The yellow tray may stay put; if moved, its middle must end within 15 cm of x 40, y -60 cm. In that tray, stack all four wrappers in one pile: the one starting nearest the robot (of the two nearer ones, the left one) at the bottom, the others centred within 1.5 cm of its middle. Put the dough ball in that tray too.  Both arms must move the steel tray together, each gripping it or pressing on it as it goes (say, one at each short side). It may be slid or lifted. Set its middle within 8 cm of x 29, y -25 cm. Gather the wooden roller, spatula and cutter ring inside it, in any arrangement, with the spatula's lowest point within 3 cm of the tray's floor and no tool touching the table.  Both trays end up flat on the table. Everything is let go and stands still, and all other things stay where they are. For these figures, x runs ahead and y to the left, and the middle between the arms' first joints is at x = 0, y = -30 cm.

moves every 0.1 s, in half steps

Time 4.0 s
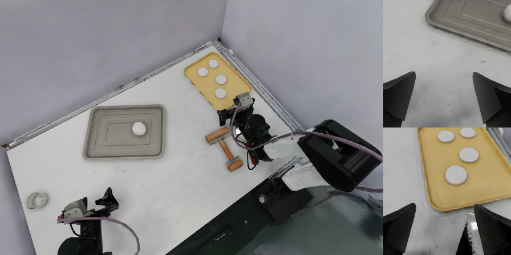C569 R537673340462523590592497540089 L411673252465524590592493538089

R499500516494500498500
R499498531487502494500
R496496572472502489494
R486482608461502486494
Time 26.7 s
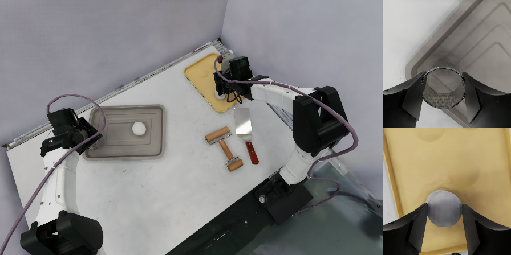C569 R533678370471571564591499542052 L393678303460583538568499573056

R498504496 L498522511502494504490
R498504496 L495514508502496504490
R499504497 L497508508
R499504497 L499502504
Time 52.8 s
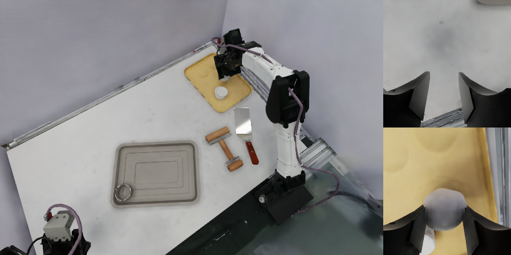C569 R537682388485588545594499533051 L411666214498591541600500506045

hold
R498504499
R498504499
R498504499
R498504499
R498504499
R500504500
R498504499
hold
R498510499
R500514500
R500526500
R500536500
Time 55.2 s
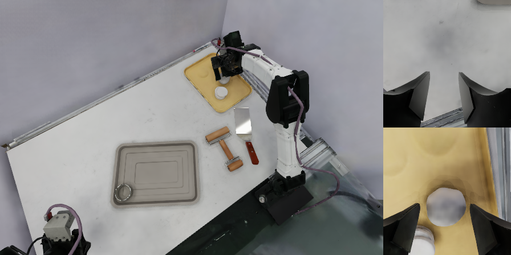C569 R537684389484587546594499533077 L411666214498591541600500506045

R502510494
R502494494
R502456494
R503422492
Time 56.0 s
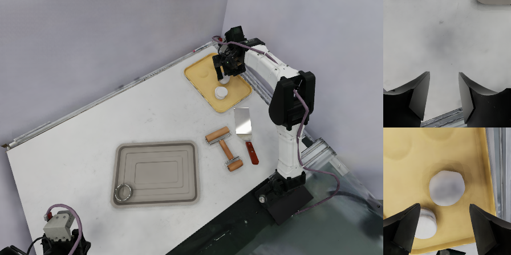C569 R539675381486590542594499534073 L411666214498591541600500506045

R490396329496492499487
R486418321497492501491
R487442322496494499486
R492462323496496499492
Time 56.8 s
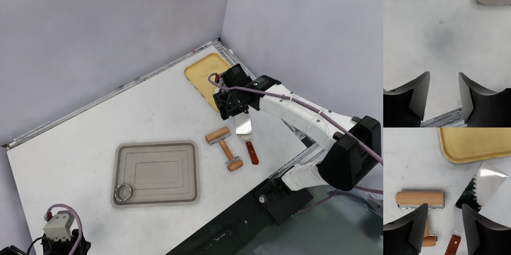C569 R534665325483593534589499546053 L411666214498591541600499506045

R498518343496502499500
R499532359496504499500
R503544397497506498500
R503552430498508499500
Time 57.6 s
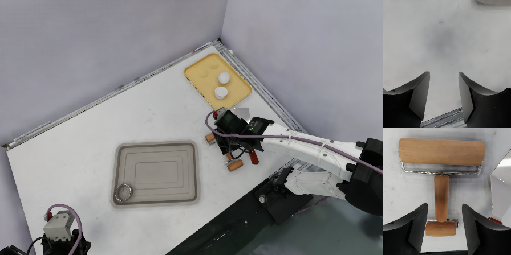C569 R535679299485594529588499547053 L411666214498591541600499506045

R490502508505504503500
R495500504
hold
hold
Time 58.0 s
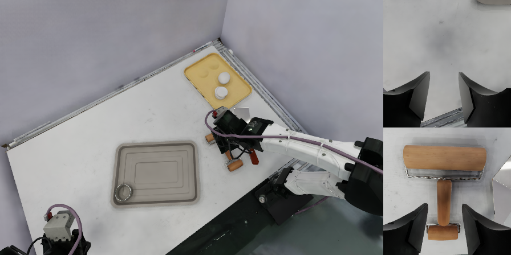C569 R533679300483594531588500547053 L411666214498591541600499506045

hold
R503500499
R504500498
R506500499
R504500498
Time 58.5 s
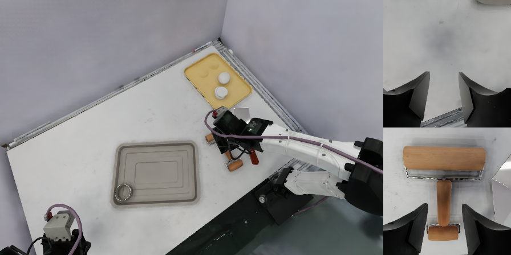C569 R533679300484594531589500546053 L411666214498591541600499506045

R504500498
R504500498
R504502498
hold
R502510497
R503518495
R503536492498502499500
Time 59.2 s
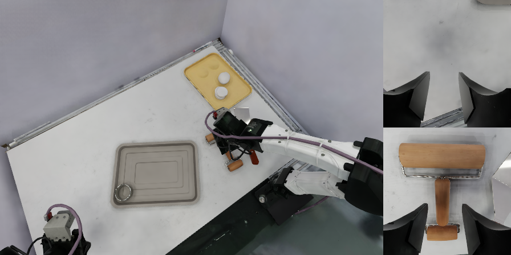C569 R534681299485594531589499546053 L411666214498591541600499506045

R497548493502504501500
R490548501502504504500
R484542506506504506500
R478526515506504509500
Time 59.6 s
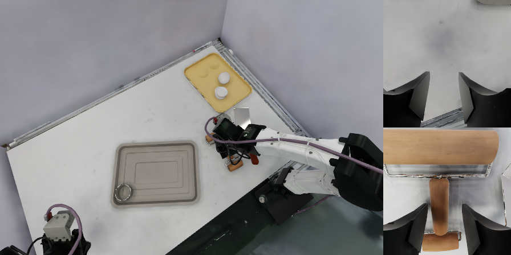C569 R536689297488595529589497545052 L411666214498591541600499506045

R478518515506502509500
R482512512505502508460
R486512510504500505460
R492512509503500502460
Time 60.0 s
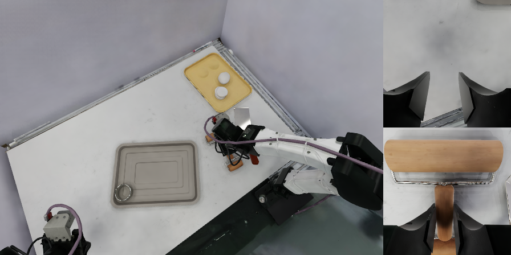C569 R534689298485594531590499544024 L411666214498591541600499506045

R497510505502500501477
R497510505502500501477
R497510505502500501477
R497510505
R497510505
R498510503
R498510503
R498498503
R498484503
R496454502
R494422501
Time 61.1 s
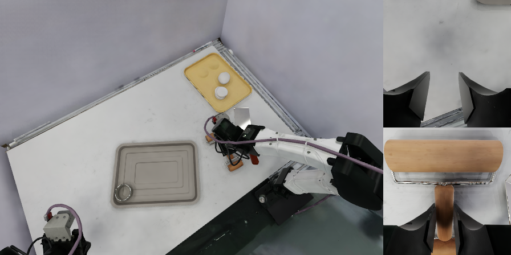C569 R534689298486594531590499544024 L411666214498591541600499506045

R473396490502488501490
R445378481506476506490
R408390459505456508490
R390412438502444504490
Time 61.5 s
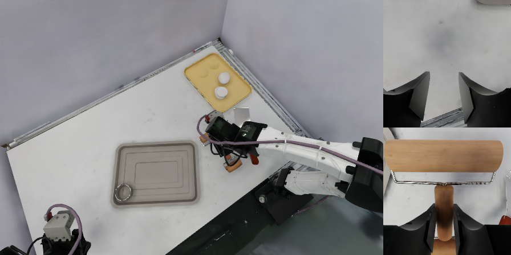C569 R528676295483594530585499552024 L411666214498591541600499506045

R376438426502432501490
R367456422500428500490
R362468422499424502490
R356470420498422503490
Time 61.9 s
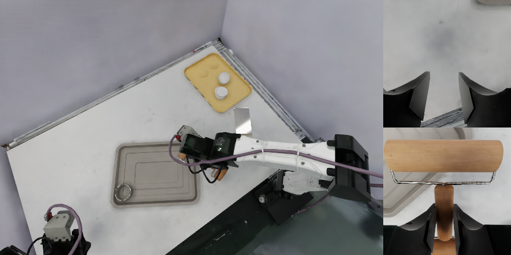C569 R509672283476594523562496578024 L411666214498591541600499506045

R352474420497420508490
R350478416497418508490
R357488419497420508490
R362496422496422509490
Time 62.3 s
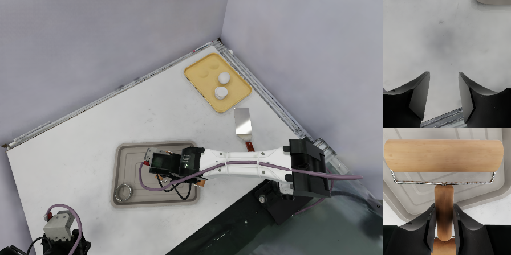C569 R485674270470595512525496597024 L411666214498591541600499506045

R389508437495436508490
R411518449495448508490
R440522468495464508490
R451520480494476513490
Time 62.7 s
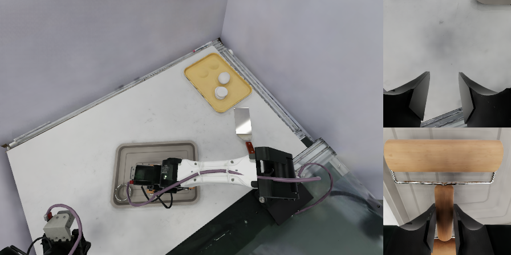C569 R477682263473596504504496600024 L411666214498591541600499506045

R457504486495484516490
R460492488495490518490
R469486489495492516490
R476488489494492513490
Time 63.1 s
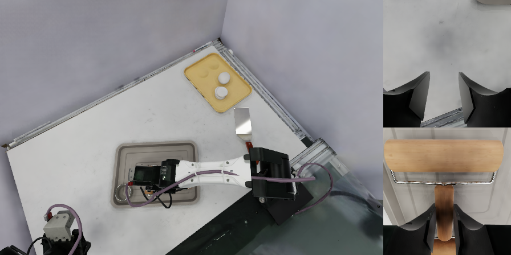C569 R474685263470595504500496600024 L411666214498591541600499506045

R479486489493492510490
R479484489493492510490
R482482488495494508490
R480482490495494508490
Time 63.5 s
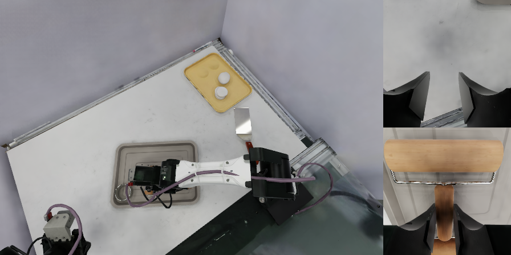C569 R474685263469595503499497600024 L411666214498591541600499506045

R482484491495494508490
R484484492496496509490
R484484495497498508490
R488486497
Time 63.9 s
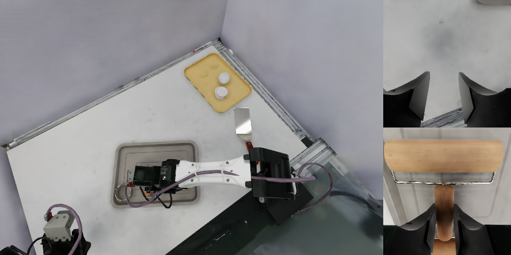C569 R473685262467594500497499600024 L411666214498591541600499506045

R493486500
R493486500
R494488501
R494488501
R494488501
R494488501
R497490501
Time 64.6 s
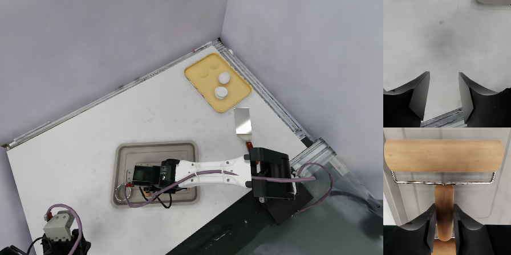C569 R472684262466594500497499600024 L411666214498591541600499506045

R500494500
R502496501
R502496501
R502496501
R502496501
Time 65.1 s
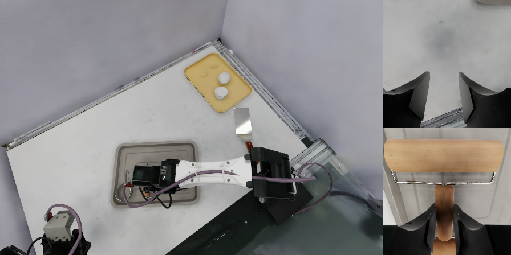C569 R471683262466594500497499600024 L411666214498591541600499506045

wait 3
R503504499
R503504499
R504504501
R503508499501498498490
R503514499501496498490
R501524498501494498490
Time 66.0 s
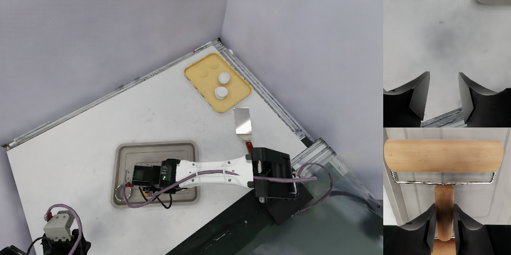C569 R471683262465594500497499600024 L411666214498591541600499506045

R502536497501492498490
R502538497501492498490
R505542496501494496490
R509540497499496494523
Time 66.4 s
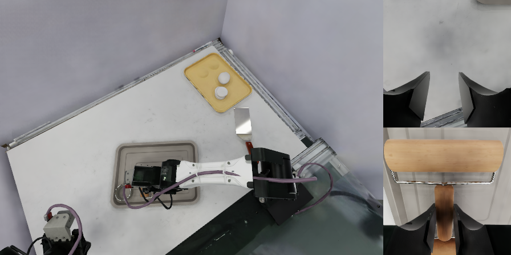C569 R470683261463593500495498600024 L411666214498591541600499506045

R508538498499496494523
R511538498500498493522
R516540498498498492500
R518542498499498490500
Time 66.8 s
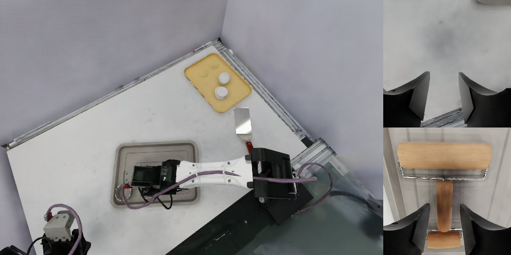C569 R469683262461592500495498600046 L411666214498591541600499506045

R518542498499498490500
R518538498498498489500
R513530499498498492500
R508524498498498492500
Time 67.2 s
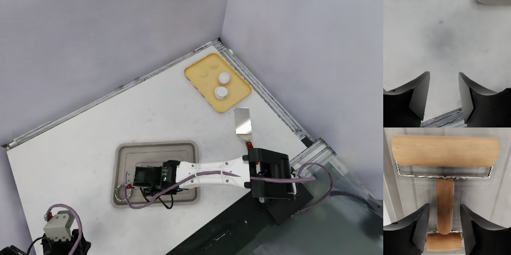C569 R470686261463593500494498600046 L411666214498591541600499506045

R508506498
R506484499
R506446502500502500500
R508414503
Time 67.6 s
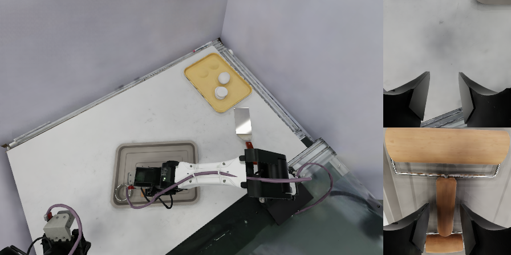C569 R472688261467594499494499600046 L411666214498591541600499506045

R530384513499518502500
R550358523500532507500
R594352540500556507500
R628364553501576506500
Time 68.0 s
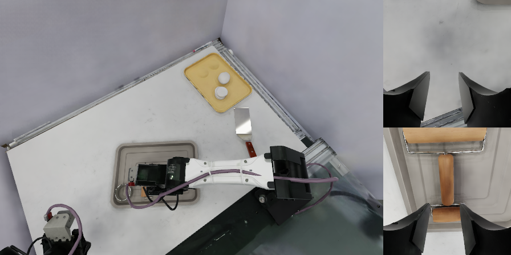C569 R479672262465593501504501600046 L411666214498591541600499506045

R665400570501592498500
R676426577502602494500
R682444576502606494505
R681448573503608495505
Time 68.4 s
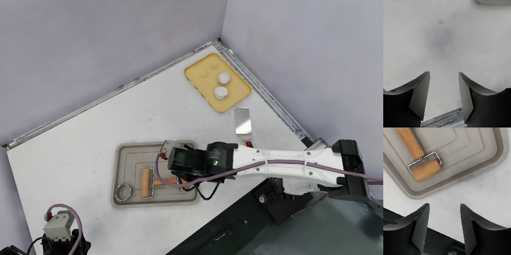C569 R500662270467594513541502591047 L411666214498591541600499506045

R684456573502610497505
R686462574503610495500
R690476572503610495500
R692486568503608492500
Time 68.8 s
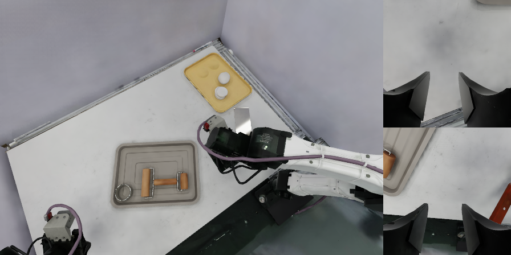C569 R528656282477593527584504555052 L411666214498591541600499506045

R683506560502600489500
R672518555502594489500
R635538538502572489500
R604550527502554489500
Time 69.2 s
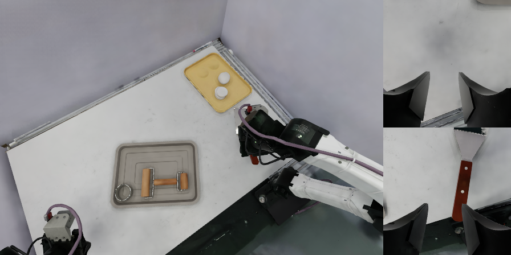C569 R551659290493594533599503513052 L411666214498591541600499506045

R562552514504530491500
R533546512504518493500
R513528516508512498500
R507514519510510499500
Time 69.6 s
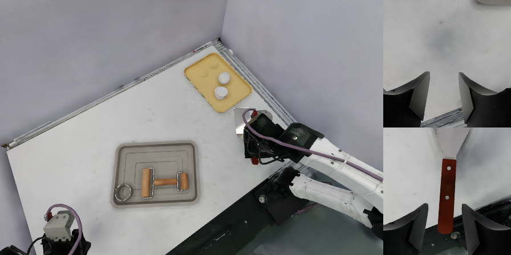C569 R556667289498595531600500506052 L411666214498591541600499506045

R507504519510510499500
R508498517510508499500
R510496514508508498500
R514496512507508497500
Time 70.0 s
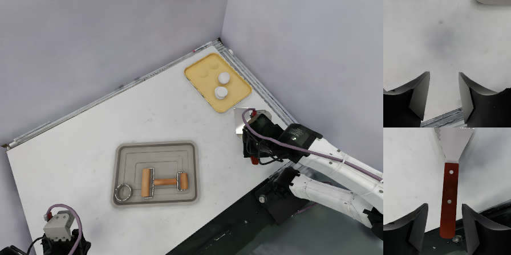C569 R555668290497595532600501506052 L411666214498591541600499506045

R514496512507508497500
R515496510508508495500
R512496508507506497500
R508496505505506496500
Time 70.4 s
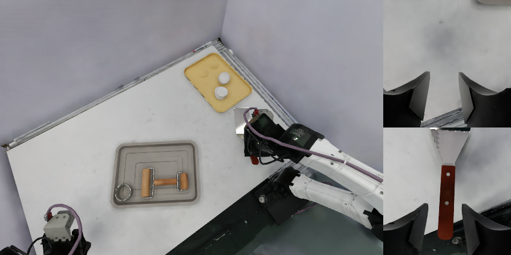C569 R556668291498594535600501504052 L411666214498591541600499506045

R506498502
R504500501
hold
hold
